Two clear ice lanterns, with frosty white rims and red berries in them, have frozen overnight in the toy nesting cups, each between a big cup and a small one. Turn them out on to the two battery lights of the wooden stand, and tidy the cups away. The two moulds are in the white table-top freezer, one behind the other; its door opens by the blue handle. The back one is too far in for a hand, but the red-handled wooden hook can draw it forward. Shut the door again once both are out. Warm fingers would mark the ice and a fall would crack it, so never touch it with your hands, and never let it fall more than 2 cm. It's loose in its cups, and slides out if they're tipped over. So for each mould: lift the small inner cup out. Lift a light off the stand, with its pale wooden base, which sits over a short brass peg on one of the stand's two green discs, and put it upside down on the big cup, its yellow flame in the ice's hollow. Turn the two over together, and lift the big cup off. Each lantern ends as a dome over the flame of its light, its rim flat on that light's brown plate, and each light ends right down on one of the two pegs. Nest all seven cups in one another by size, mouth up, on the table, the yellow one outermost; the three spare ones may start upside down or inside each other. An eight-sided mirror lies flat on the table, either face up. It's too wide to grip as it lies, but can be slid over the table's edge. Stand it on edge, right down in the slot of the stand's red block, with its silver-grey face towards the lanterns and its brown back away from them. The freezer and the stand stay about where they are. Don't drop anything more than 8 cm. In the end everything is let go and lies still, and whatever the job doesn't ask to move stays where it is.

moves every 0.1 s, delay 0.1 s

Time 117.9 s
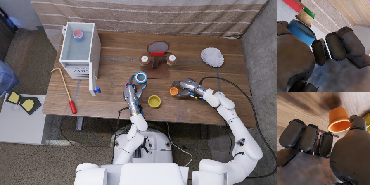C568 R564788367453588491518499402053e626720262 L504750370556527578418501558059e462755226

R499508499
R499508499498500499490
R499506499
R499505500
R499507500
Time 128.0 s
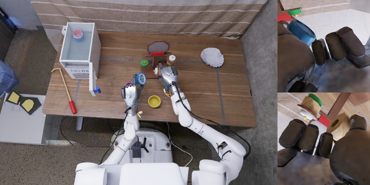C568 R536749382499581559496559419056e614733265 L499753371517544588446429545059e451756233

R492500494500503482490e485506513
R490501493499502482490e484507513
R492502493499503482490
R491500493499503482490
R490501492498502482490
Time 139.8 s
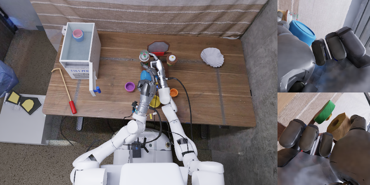C568 R510749404411500546454500411056e563750266 L506729364459527587526412540059e432753248

L503511497500504481490
L503511497499504481490
L502511497499504481490
L502510497500503481490
L503510497500503481490
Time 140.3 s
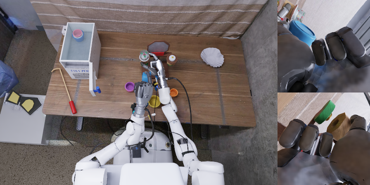C568 R510749404411500546454500411056e563750266 L507732363474538589500408539059e435754245

L504510496500504481490
L503509496500504481490
L503509496500504481490
L503508496500504481490
L503508496499505481490
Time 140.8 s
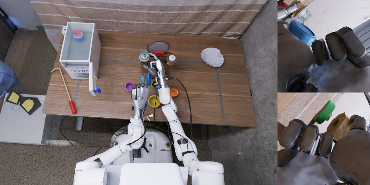C568 R510749404411500546454500411056e563750266 L508736363496545589471414542059e437755244

L503508496497507483490
L502505496495509484490
L500505496494510485490
L499504496493510485490
L499504496493510486490
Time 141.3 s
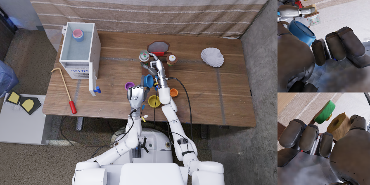C568 R510749404411500546454500411056e563750266 L509741361524552582455431557059e433754240

L499504497493510486490
L498505497493511486490
L497505497493511487490
L496504498493511488490
L497504498493511487490
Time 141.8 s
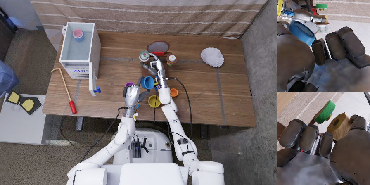C568 R510749404411500546454500411056e563750266 L510744360553553566454453575059e425751236

L497505498493511487490
L497507499492511488490
L497509500491511489490
L497509500492511488490
L497509499492511488490
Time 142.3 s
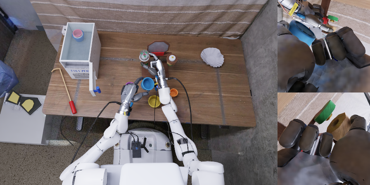C568 R510749404411500546454500411056e563750266 L511746358579544541465478591059e418748236

L496511500492511488490
L497510500492512488490
L497510501492512488490
L497510501492511488490
L498510501492511488490
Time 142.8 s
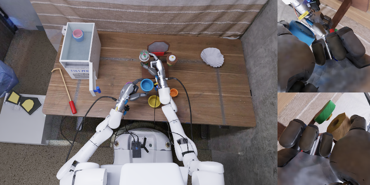C568 R510749404411500546454500411056e563750266 L511750357594530518482497598059e415746239

L498507502495506493490
L498504503
hold
hold
hold
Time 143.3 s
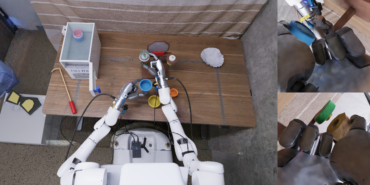C568 R510749404411500546454499411056e563750266 L510751358596525512487502599059e416746241

R501505500498500502490
R501510499497500502490
R500510499
R499506498
R499502499
R498502499
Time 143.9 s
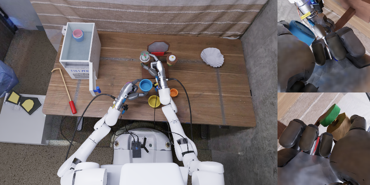C568 R511752404411500546454497411055e563750267 L510752358596525512487503599059e416746241

R498505499
R498506499
R497506499
R497507499
R497509499
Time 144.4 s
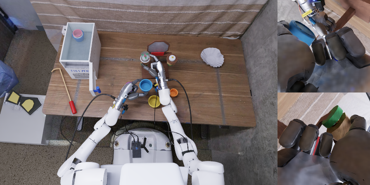C568 R511753405412499547453498412055e563750268 L510752358596525512487503599059e416746241

R497509498
R497509498
R497508498
R497508498
R497509498
R497509498
R497508498
R497508498
R497508498
R498507499
R498507499
R498507498
R498507498
R497507499
R498507498
R498507498
R498501498
R498494498
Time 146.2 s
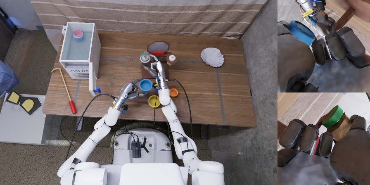C568 R511753405412499547453497412055e563750268 L510752358596525512487503599059e416746241

R498489498
R501480500
R502480501
R502485501502501502490
R502491501
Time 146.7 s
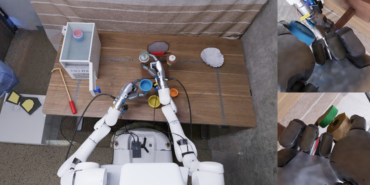C568 R510751404411501546454495411055e563751265 L510752358596525512487503599059e416746241

R502491500
R502490501
R502490501
R502492501
R501494500
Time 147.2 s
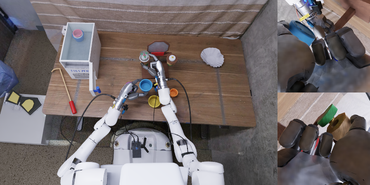C568 R510750404411500546454496412055e562751265 L510752358596525512487503599059e416746241

R501496500
R500498500
hold
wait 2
R500505500501500500490
R500510500
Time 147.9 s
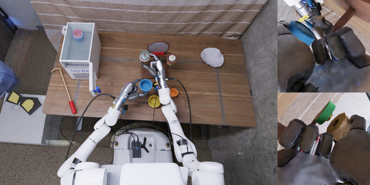C568 R511749404412499547453497412055e562751265 L510752358596525512487503599059e416746241

R499510500
R498505499
hold
R499503499
R499506499
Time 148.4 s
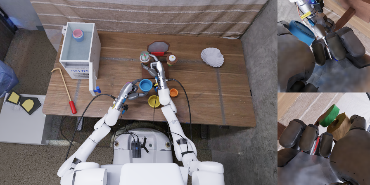C568 R511752404412499547453497412055e562750266 L510752358596525512487503599059e416746241

R499508500
R499508500
R499508500
R499508500
R500506500
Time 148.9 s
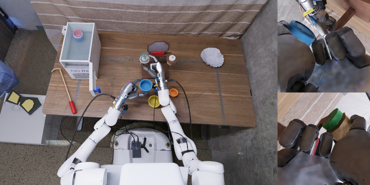C568 R510755404412499547453497412055e562750268 L510752358596525512487503599059e416746241

R500503500
R500503500
R500503500
R500503500
R500502500
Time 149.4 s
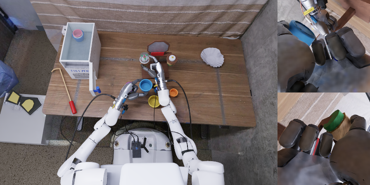C568 R510755404411499547454497411055e562749268 L510752358596525512487503599059e416746241

R500502500
R500502500
R500502500
R500502500
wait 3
R500502500500500500526
R500502500500500500526
R500501500500499500516
R499497499
R499497499
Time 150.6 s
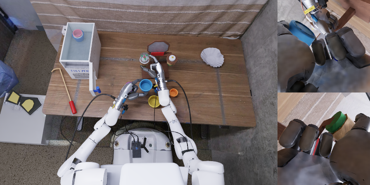C568 R510756404411499546454497411075e563749269 L510752358596525512487503599059e416746241

R499498500
hold
hold
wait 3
R514500493
R527500486
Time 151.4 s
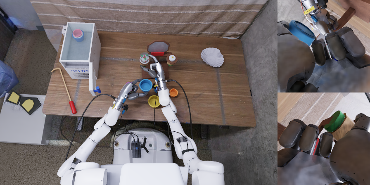C568 R511755403411499545455497411075e564750267 L510752358596525512487503599059e416746241

R527503489
R526501487499501499500
R528496482499500498500
R527497486
R520485478499498491505
